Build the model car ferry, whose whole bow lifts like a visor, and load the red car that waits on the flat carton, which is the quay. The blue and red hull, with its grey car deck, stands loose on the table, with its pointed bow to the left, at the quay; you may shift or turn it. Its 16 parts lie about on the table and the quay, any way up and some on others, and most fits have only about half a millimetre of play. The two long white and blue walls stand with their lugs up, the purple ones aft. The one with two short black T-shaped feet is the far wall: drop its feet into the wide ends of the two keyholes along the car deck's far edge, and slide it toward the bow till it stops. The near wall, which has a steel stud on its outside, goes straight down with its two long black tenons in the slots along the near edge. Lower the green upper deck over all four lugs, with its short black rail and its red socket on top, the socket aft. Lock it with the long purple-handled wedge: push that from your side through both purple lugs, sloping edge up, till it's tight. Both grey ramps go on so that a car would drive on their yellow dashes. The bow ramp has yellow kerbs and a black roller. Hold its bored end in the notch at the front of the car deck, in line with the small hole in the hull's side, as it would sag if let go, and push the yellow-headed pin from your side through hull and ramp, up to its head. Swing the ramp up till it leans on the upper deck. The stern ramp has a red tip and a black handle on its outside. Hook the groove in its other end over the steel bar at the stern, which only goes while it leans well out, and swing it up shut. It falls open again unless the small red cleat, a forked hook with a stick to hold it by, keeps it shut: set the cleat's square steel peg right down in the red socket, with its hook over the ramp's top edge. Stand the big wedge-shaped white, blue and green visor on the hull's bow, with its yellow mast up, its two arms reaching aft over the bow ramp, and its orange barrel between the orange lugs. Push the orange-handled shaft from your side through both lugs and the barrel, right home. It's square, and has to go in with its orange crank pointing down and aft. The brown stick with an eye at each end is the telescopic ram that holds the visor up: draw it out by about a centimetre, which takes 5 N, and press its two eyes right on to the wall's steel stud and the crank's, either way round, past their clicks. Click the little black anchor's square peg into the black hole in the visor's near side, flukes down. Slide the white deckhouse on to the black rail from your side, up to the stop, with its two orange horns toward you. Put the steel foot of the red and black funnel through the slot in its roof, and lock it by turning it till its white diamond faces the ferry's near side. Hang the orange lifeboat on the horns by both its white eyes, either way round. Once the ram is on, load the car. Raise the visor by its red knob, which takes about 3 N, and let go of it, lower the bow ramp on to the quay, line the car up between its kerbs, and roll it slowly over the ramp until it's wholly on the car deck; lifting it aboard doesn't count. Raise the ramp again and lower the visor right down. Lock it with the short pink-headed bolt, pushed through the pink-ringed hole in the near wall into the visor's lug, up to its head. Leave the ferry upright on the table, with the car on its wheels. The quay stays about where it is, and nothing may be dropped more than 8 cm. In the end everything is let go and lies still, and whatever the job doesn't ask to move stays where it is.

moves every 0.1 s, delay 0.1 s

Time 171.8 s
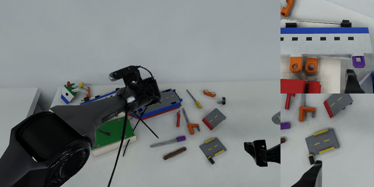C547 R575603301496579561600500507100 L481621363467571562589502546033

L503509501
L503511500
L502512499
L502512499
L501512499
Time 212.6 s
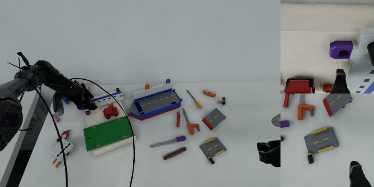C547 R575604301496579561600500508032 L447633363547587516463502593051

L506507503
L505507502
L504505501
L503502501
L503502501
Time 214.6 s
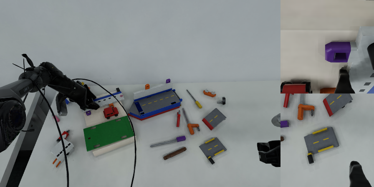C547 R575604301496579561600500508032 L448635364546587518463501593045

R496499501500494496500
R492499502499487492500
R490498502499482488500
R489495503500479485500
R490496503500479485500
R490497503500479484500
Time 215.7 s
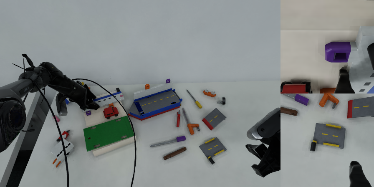C547 R567603303491581558579470554032 L448635364546587518463501593045

R490497504501479484500
R490497504501479484500
R490496503501479484500
R490496503501479484500
R490496503501479484500
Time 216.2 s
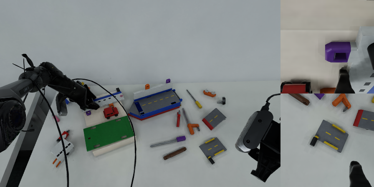C547 R562602304491582557553456572032 L448635364546587518463501593045

R490497504501479484500
R490497504501479484500
R490497504502479484500
R490497503502480484500
R490497503502480484500
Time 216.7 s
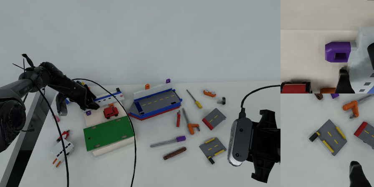C547 R557602305491583555520448583032 L448635364546587518463501593046

R490496504502480484500
R490496504502480484500
R490497504502480484500
R490497504503480484500
R490497504503480484500
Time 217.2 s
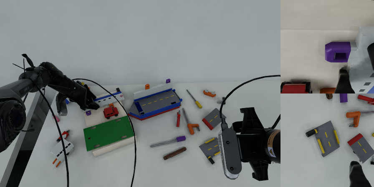C547 R552601306492583555487444582032 L448635364546587518463501593046

R490496504503480484500
R490496504503480483500
R490496504503480483500
R490496504503480483500
R490496504503480483500
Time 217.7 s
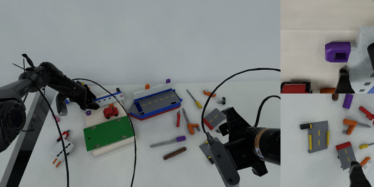C547 R547600307493582556454447571032 L448635364546587518463501593046

R489497504504481483500
R490497504504481483500
R490496505504481483500
R490496505504481482500
R490496505504481482500
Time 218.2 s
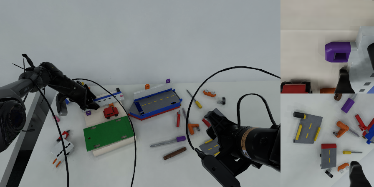C547 R542599308495581558429456555032 L448635364546587518463501593046

R490496505504481482500 L499489500
R490496505505482482500 L498477500
R489496505505482482500 L497464501503499501490
R490496505505482482500 L498452500505500501490
R491495505505483483500 L503444497508500500490
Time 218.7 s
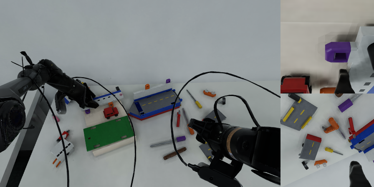C547 R536598309496579562409471531032 L448632365546587518463501593046

R492496504504485485500 L508441495510501499490
R494496504504488486500 L510445493510501499490
R494496504504489486500 L521459485506502497490
R494496504504489486500 L532470478502502496490
R494496504504488487500 L539477475500503494490
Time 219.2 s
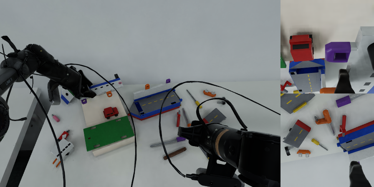C547 R531598310497576565401488509032 L452614361547585524465493593046

R494496504504488487500 L541481474499503494490
R494496504504489486500 L540483475500502493490
R493496505504489486500 L539485475500502493490
R493496505504489486500 L540485475499501493490
R494496505504489486500 L540484475499502494490
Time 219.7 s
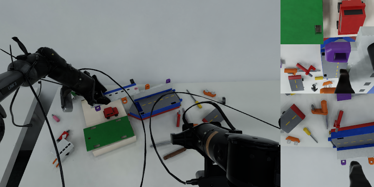C547 R528597310497574568400503492032 L468612350554583518469500595046

R494496504504489486500 L540484475499502494490
R495496504504490487500 L540484474499502493490
R495496504504491487500 L540485474499501493490
R495496504505491488500 L539485474499501493490
R498496504504494491500 L539485474499501493490
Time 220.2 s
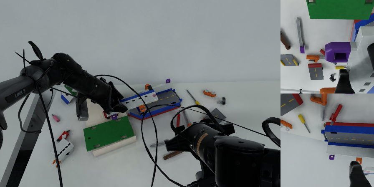C547 R525597311498571570404517479032 L482611341559580512473505596046

R500497504502497494500 L539485474499501493490
R502497503501499496500 L539485474498501492490
R502498503501500497500 L538485475498501493490
R503498502 L534486478499501493490
R503498502 L529486481499501494490
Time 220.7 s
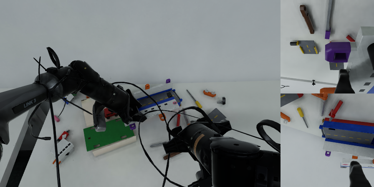C547 R524596311498570571406522476032 L498609330565576506478511597046

R502498502 L523487484499500495490
R501498502 L518487488500500495490
L515487490500500496490
L513487491501500496490
L511488492501499496490
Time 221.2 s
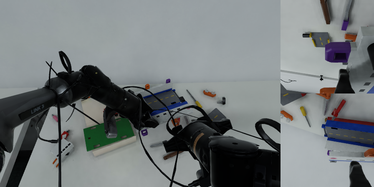C547 R524596312499570572406524476032 L505608325567574503480514597046

L511488493501499496490
L510488493500499496490
L510488493500500497490
L509488493500500497490
L507488495
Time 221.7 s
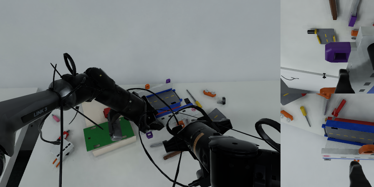C547 R524596312499570572406524476032 L508608323569573502481515597046

L505489497501499497490
L503489498501499497490
L503489499501499498490
L502489498
L502489499
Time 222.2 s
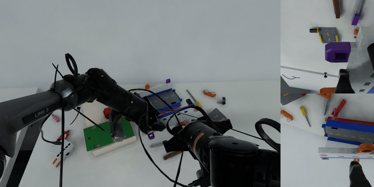C547 R524596312499570572406524476032 L509608322569572502481516597046

L502490499
L501494499
L501496500
hold
hold
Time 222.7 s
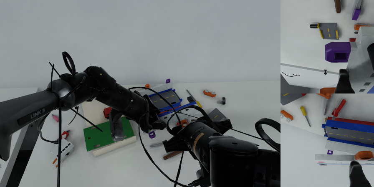C547 R524596312499570572406524476032 L509605322570571503480515597046

hold
R502506505
R503510510500501499500
R503512511
R502513510
R501512508
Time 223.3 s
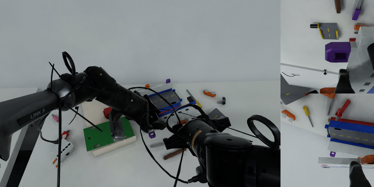C547 R525598314501569572406526477032 L510605322570571503480515597046

R500511507
R500508504
R500508503
R500508504
R500510505
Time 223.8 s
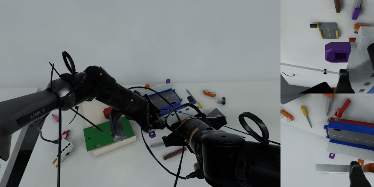C547 R525600317501569572406526476032 L510605322570571503480515597046

R500509505
R500507502
R501505500
R501504499
R501504499
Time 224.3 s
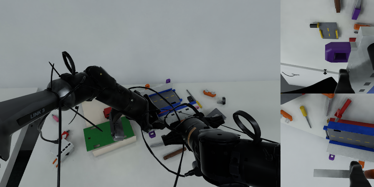C547 R525602319501569572406526476032 L510605322570571503480515597046

R501504499
R501503500
hold
hold
hold
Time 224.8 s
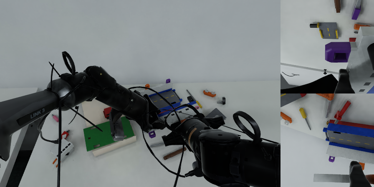C547 R525603319500570572406525476032 L510605322570571503480515597046

hold
R500500500500500500468
R500500500500500500468
R500500500500500500482
R500500500500500500484
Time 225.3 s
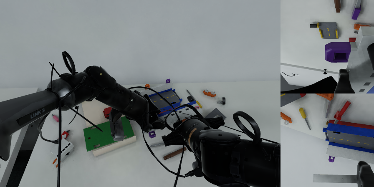C547 R525603319500570572406525476018 L510605322570571503480515597046

R500500500500500500484
R500500500500500500484
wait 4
L500500500500500500514
L500500500500500500511
L500500500500500500509
hold
hold
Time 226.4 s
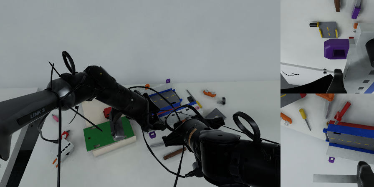C547 R525603318500570572406525476018 L510605322570571504480515597055

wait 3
L490493499
L480484500501501501500
L472483497505505505500
L466487494508510509500
R498499503499505506490 L467496490510515512500
R496500506499511511490 L470502489511518513500
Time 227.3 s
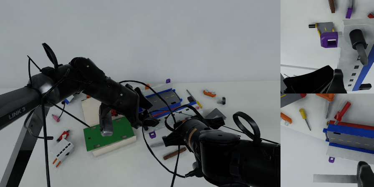C547 R525603319501570572406524477018 L501599322566575505486506599055

R495500509498515516490 L471505489512519514500
R494501509497517518490 L472505490513519514500
R494502510496518519490 L472505491513519514500
R493502509496518519490 L471507490513519514500
R493502509497518519490 L471508489512519514500
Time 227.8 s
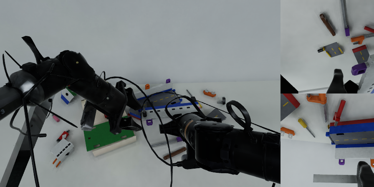C547 R524604323502572569400503499018 L492599319554584505510487599055

R493502509497518519490 L472509488512519514500
R493502509497518519490 L472508488512519514500
R493502509497518519490 L471508489512518515500
R493502509497518519490 L471508490512518515500
R493501510497518519490 L471508491512518515500
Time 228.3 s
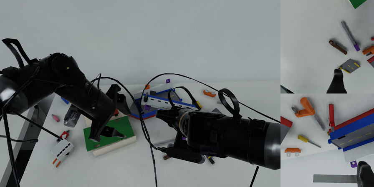C547 R522605327501574567405481523018 L482600315541591509536475590055

R493501510497518519490 L471507491512519515500
R493501510497518519490 L472507492513519514500
R492501509497518519490 L472506493514519514500
R492501509497518520490 L472506493514518514500
R492500509497518520490 L472506494514518515500
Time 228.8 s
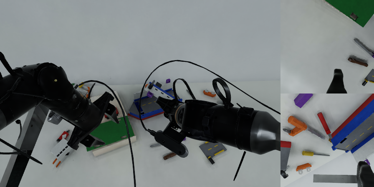C547 R521606331500577564420461546018 L472601311529594516561469573055

R492500510497518520490 L472506494514518515500
R492500510497518519490 L472506495514519515500
R491500510498518519490 L473505495514519514500
R491500510498519519490 L473505495514519514500
R491500510497519520490 L473505495514518514500
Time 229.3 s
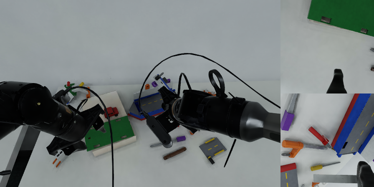C547 R519607336499578562445447565018 L462602308518594529581469550055

R492500510497518520490 L472505495514518515500
R492500510497518520490 L472504495514518515500
R491499511497518519490 L473504495513518515500
R490499511497518519490 L473504495513518515500
R490499511498518519490 L473504495514518515500
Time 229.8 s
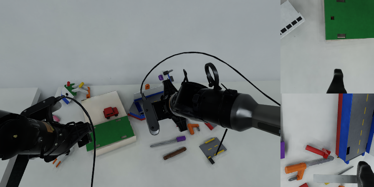C547 R518608339496580560473441576018 L454602305512591541593476526055

R491499510498518520490 L473504495514518515500
R491499510498518520490 L473503495514518515500
R491498511497518520490 L474503495514519515500
R491498511497518520490 L476503495512518514500
R491498511497519520490 L480503495511516512500
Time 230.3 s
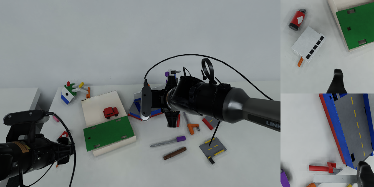C547 R516609344493581559511442581018 L443603302507582556600493497055

R490498511497519520490 L487502498507511508500
R490498511497518519490 L494502500504506505500
R490497511497518519490 L497502501502502502500
R490497511497518519490 L498502500
R490497512497518520490 L498502500
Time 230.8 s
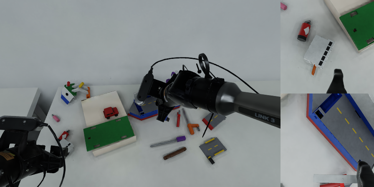C547 R514611348490581558543451576018 L440603301508579561599499487055

R490497512497518520490 L498502500
R490497512497518520490 L498502501
R490497512497518520490 L499502500
R490497512497518520490 L499501500
R490496512497517520490
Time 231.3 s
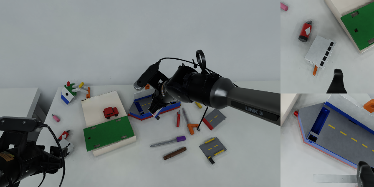C547 R512612352487581557569466564018 L440603301508579561599500487055

R490496512497517520490
R490496512497517519490
R490496512497518519490
R490496512497517519490
R492495509498512515490
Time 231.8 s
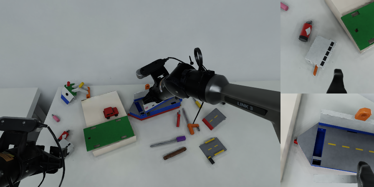C547 R509613357483581557589489544018 L439603301508579561599500487055

R494497506499507510490
R496499504500504507490
R497501504501503505490
R497502504501503505490
R498504503500502504490
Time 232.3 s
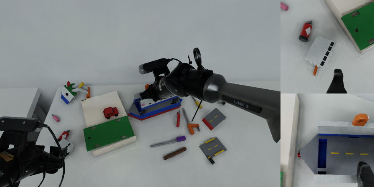C547 R509614358480580557593497536018 L439603301508579561599500487055

R499503502
hold
R498498501
R497497500
R497497500
R498498500
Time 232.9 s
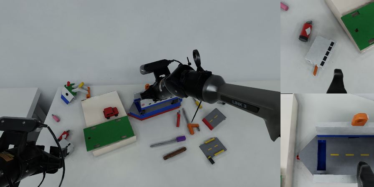C547 R509616359480580557594498535018 L439603301508579561599500487055

R498498500
R499498499
hold
hold
hold
R500498500
R500498500
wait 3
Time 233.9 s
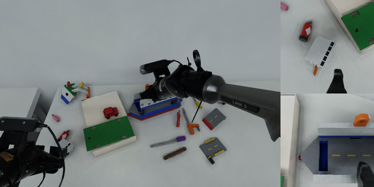C547 R509615359479580557594499535018 L439603301508579561599500487055

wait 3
R499501501
R499502501501499501490
R499502501
R500502501
hold
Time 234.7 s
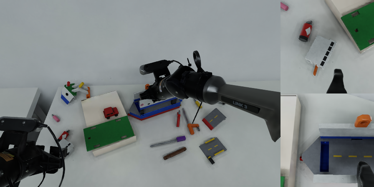C547 R508616359478579557593500536018 L439603301508579561599500487055

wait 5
R500500501
R500498501
R500500500
R500502500
R500503500
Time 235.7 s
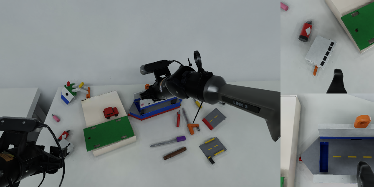C547 R508616359478579558593500536018 L439603301508579561599500487055

R500504500
R500505500
R500506500
R500505501
R500504501
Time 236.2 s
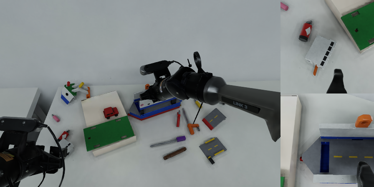C547 R508616359477578558593500536018 L439603301508579561599500487055

R501504501
R501504501
R501504500
R501504500
R501503500
R500503500
hold
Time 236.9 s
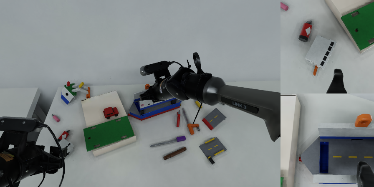C547 R508617359478579558593500536018 L439603301508579561599500487055

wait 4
R499499500
hold
R499503500
R500507500
R500507500
R500509500
